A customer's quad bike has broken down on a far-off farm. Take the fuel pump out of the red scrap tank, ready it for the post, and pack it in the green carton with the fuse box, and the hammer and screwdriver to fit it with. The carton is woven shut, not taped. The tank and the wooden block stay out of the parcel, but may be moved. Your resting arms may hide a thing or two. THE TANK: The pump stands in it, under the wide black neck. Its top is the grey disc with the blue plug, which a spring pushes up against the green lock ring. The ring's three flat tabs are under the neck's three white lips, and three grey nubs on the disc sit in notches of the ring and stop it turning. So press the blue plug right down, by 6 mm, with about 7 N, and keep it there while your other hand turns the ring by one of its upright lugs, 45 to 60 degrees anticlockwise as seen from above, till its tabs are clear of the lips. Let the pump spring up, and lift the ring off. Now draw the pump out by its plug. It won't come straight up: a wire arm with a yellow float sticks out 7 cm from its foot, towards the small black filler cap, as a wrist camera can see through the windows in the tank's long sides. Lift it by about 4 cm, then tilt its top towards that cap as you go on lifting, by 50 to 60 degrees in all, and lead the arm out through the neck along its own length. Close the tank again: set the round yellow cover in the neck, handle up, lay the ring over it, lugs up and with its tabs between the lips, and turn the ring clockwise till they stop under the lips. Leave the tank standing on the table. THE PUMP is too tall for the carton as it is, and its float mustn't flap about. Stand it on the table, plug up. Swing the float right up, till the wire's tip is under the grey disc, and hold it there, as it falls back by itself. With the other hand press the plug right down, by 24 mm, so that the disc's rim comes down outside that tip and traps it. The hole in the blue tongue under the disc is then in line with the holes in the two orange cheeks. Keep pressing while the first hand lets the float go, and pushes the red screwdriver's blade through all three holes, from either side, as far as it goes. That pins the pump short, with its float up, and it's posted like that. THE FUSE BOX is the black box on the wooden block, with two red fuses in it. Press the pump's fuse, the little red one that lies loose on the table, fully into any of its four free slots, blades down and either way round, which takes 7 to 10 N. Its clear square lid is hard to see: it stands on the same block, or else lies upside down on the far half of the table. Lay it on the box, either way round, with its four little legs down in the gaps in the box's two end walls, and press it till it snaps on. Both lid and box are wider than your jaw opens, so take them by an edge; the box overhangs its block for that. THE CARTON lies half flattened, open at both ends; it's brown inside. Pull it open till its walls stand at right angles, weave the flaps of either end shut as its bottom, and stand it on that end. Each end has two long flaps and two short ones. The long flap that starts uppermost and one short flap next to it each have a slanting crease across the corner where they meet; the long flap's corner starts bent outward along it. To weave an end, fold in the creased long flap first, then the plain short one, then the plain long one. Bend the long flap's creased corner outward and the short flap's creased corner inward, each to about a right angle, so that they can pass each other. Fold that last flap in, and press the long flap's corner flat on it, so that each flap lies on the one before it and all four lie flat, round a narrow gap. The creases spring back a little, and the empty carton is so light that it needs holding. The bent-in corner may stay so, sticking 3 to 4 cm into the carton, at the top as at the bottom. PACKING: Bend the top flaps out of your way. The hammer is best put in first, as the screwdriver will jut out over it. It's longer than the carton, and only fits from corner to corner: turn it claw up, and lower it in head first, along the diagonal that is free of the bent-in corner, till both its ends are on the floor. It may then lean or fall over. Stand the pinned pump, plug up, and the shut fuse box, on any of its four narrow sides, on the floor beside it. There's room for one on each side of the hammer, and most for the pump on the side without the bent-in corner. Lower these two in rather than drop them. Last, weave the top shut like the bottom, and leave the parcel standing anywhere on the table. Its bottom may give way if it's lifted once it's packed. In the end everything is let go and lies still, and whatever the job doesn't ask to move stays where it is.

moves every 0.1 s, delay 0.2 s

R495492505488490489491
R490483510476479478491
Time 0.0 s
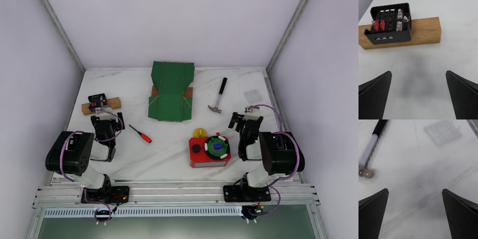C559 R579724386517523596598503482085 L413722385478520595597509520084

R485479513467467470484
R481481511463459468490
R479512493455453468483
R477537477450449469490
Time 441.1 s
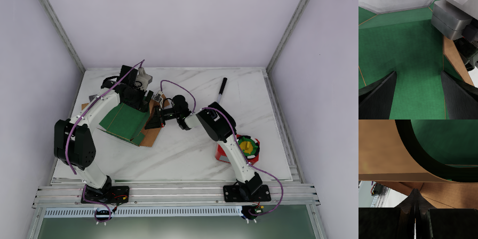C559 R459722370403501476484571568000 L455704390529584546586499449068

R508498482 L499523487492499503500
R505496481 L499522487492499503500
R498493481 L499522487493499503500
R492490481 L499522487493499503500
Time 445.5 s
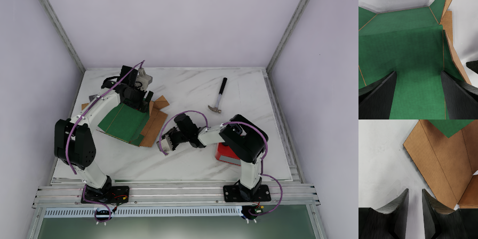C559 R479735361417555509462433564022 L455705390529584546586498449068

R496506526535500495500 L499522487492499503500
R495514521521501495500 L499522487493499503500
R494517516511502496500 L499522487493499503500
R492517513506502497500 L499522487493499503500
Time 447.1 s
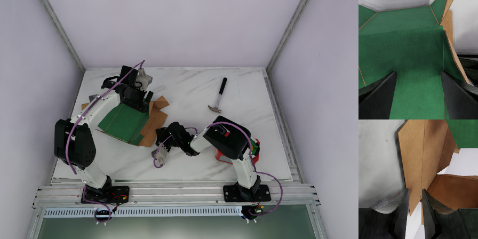C559 R472737370420550532455414522019 L454705390528584546586499449068

R493494508 L500521487493499502500
R493493508 L500520487493499502500
R493493508 L500521487493499502500
R493493508 L500521487493499502500
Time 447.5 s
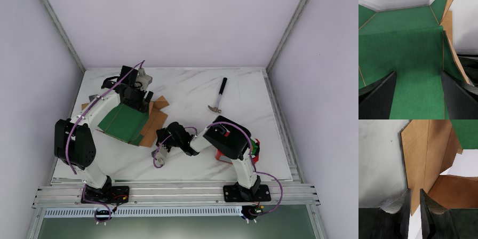C559 R472738370420552531453415523015 L454705390528584546586499449068

R493493508 L500520487493499502500
R493493508 L500521487493499502500
R493493508 L500521487493499502500
R495495506 L500520488493500502500
R501502502 L500520488493500502500
R503506500 L500520488493500502500
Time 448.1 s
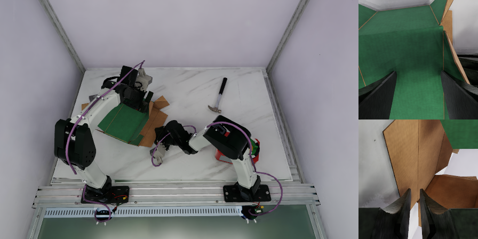C559 R470735372420550532455413521015 L454705390528584546586499449068

R503506500 L500520488493500502500
R503506500 L500520488493499502500
R503506500 L500520488493499502500
R503507500 L500520488493499502500
R503506499 L500520488493500502500
R503506499 L500520488493499502500
R503506499 L500520488493500502500
R503506499 L500520488493500502500
R503506499 L500520488493500502500
R502506499 L500520488493500502500
R503506499 L500520488493500502500
R502506499 L500520488493499502500
R502506499 L500520488493499502500
R502506499499500499485 L500520488493500502500
R502506499499500499485 L500520488493500502500
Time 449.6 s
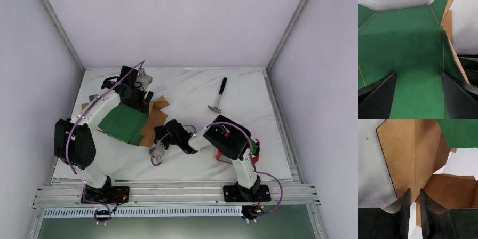C559 R469734373420550533455413521015 L454705390528584546586499449068

R502506499499500499492 L500520488493500502500
R502506499 L500520488493499502500
R502506499 L500520488493499502500
R502506499 L500520488493500502500
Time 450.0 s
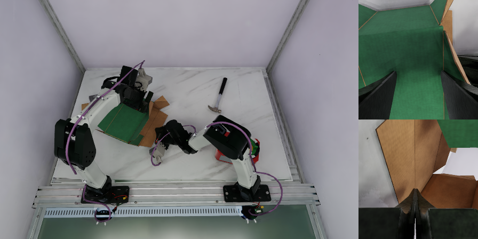C559 R469735373420550533455413521000 L454705390528584546586499449068

R502506499 L500520488493500502500
R502506499 L500520488493500502500
R502506499 L500520488493499502500
R502506499 L500520488493499502500
R502506499 L500520488493499502500
R502506499 L500520488493500502500
R502505499 L500520488493499502500
R502505499 L500520488493499502500
R502504499 L500520488493500502500
R502503499 L500520488493500502500
R502503499 L500520488493499502500
R502503499 L500520488493499502500
R502503499 L500520488493499502500
R502503499 L500520488493500502500
R502503499 L500520488493500502500
R502503499 L500520488493500502500
R501502499 L500520488493500502500
L500520488493499502500
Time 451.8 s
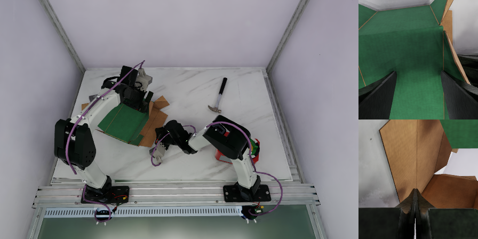C559 R470735372420550533454414521000 L454705390528584546586499449068

L500520488493500502500
L500520488493500502500
L500520488493499502500
R506498497499500499514 L500520488493500502500
R512496495499501498510 L500520488493499502500
R517494493499501497518 L500520488493499502500
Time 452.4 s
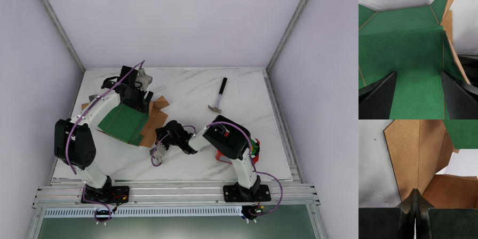C559 R470736372420551533454414521000 L454705390528584546586499449068

R517486492499501498507 L500520488493500502500
R516481494500501499514 L500520488493500502500
R515481496500501499508 L500520488493499502500
R510487499501501500506 L500520488493500502500
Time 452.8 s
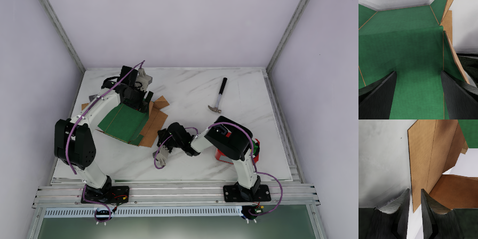C559 R474738369422555531450416523019 L454705390528584546586499449068

R507494501 L500520488493500502500
R503497502 L500520488493499502500
R501498503 L500520488493500502500
R500497504 L500520488493500502500
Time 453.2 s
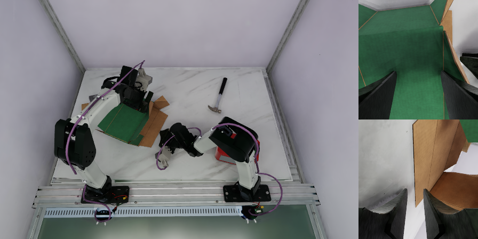C559 R477737367423556531449417524026 L454705390528584546586499449068

R499500504 L500520488493499502500
R500505504 L500520488493499502500
R500505504 L500520488493500502500
R501503503 L500520488493500502500
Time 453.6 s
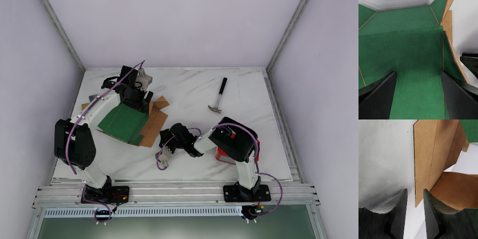C559 R477738368423555531450417524026 L454705390528584546586499449068

R502503502 L500520488493500502500
R503503502 L500520488493499502500
R503504502 L500520488493500502500
R503503502 L500520488493500502500
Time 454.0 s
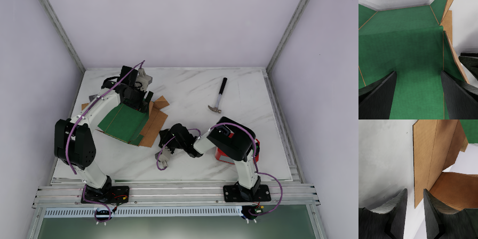C559 R476738368422554532451416522026 L454705390528584546586499449068

R503504502 L500520488493499502500
R503503501 L500520488493500502500
R503504501 L500520488493500502500
R503504501 L500520488493499502500
R503504501 L500520488493499502500
R503503501 L500520488493500502500
R504504501 L500520488493500502500
R503503501 L500520488493500502500
R503503501 L500520488493499502500
R503503501 L500520488493500502500
R503503501 L500520488493499502500
R503503501 L500520488493500502500
R503503501 L500520488493500502500
R503503501 L500520488493500502500
R503503501 L500520488493499502500
R503503500 L500520488493499502500
R502503500 L500520488493500502500
R502503499 L500520488493500502500
R502503499 L500520488493500502500
R502503499 L500520488493499502500
R502503500 L500520488493499502500
R502503499 L500520488493500502500
R500503500 L500520488493500502500
R498503501 L500520488493500502500
R497503502 L500520488493500502500
R495503502 L500520488493499502500
R494503503 L500520488493500502500
R492503503 L500520488493500502500
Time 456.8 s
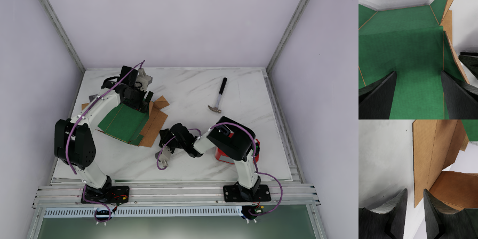C559 R477738369422553533451415522026 L454705390528584546586499449068

R491503504 L500520488493499502500
R490503503 L500520488493500502500
R490503502497500498500 L500520488493500502500
R490503501497500498500 L500520488493499502500
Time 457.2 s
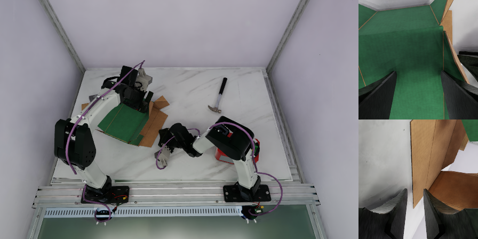C559 R476738370422553534452415521026 L454705390528584546586499449068

R490504501497500498500 L500520488493499502500
R490503501497500499500 L500520488493500502500
R490503502 L500520488493500502500
R490503501497500499500 L500520488493499502500
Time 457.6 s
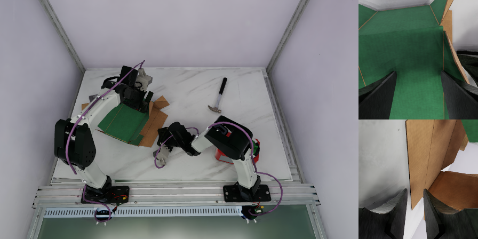C559 R474738371422553534451415521026 L454705390528584546586499449068

R491504500497500499500 L500520488493499502500
R493504499497500499500 L500520488493500502500
R494503499497500499500 L500520488493500502500
R495504498497500499500 L500520488493499502500
